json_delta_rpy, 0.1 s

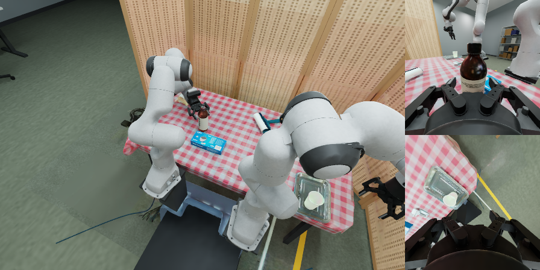R 167 -636 260, -20 18 -96, -67 -75 0, 85. L 419 248 112, -56 -81 -17, -82 57 0, 85. Camera -414 -214 1030, 57 32 -76, 48 -88 0

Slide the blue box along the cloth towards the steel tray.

{"left": {"grip": 0.99}}
